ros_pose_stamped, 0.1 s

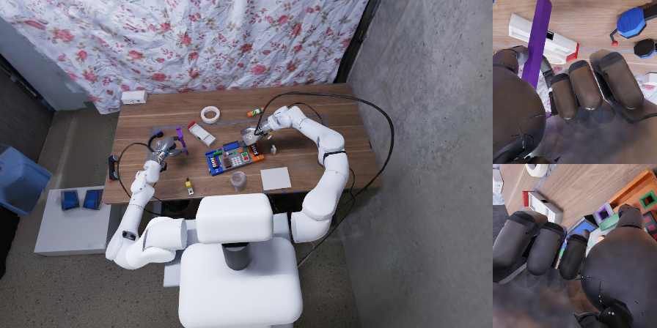R 605 -53 89, 55 19 -81, 23 -97 -7, 55, tips -51 -123 239, -51 -189 243, -20 -140 138, -1 -142 133, 16 -149 128. L 569 275 113, 23 -53 -82, 91 41 -2, 11, tips -80 151 210, -80 176 215, -43 152 124, -25 150 119, -8 162 112. Camera -192 -21 1305, 47 -1 -88, -6 -100 -1
right_pose: {position: {x: 0.6046, y: -0.0528, z: 0.0895}, orientation: {x: -0.948, y: -0.097, z: -0.296, w: 0.070}}
right_gripper: {position: 0.0550}
right_thumb: {thumb_x: -0.0507, thumb_y: -0.1232, thumb_z: 0.2385}
right_index: {index_x: -0.0510, index_y: -0.1888, index_z: 0.2431}
right_middle: {middle_x: -0.0196, middle_y: -0.1399, middle_z: 0.1379}
right_ring: {ring_x: -0.0009, ring_y: -0.1417, ring_z: 0.1332}
right_little: {little_x: 0.0162, little_y: -0.1493, little_z: 0.1280}
left_pose: {position: {x: 0.5689, y: 0.2749, z: 0.1126}, orientation: {x: 0.515, y: 0.803, z: -0.169, w: 0.248}}
left_gripper: {position: 0.0110}
left_thumb: {thumb_x: -0.0796, thumb_y: 0.1509, thumb_z: 0.2102}
left_index: {index_x: -0.0801, index_y: 0.1760, index_z: 0.2154}
left_middle: {middle_x: -0.0428, middle_y: 0.1521, middle_z: 0.1242}
left_ring: {ring_x: -0.0251, ring_y: 0.1502, ring_z: 0.1187}
left_little: {little_x: -0.0085, little_y: 0.1617, little_z: 0.1115}

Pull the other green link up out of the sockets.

right_pose: {position: {x: 0.6034, y: -0.0519, z: 0.0866}, orientation: {x: -0.948, y: -0.098, z: -0.296, w: 0.070}}
right_gripper: {position: 0.0579}
right_thumb: {thumb_x: -0.0503, thumb_y: -0.1240, thumb_z: 0.2385}
right_index: {index_x: -0.0509, index_y: -0.1888, index_z: 0.2431}
right_ring: {ring_x: -0.0009, ring_y: -0.1417, ring_z: 0.1331}
left_pose: {position: {x: 0.5689, y: 0.2751, z: 0.1125}, orientation: {x: 0.515, y: 0.803, z: -0.168, w: 0.248}}
left_gripper: {position: 0.0000}
left_thumb: {thumb_x: -0.0796, thumb_y: 0.1508, thumb_z: 0.2103}
left_index: {index_x: -0.0801, index_y: 0.1759, index_z: 0.2153}
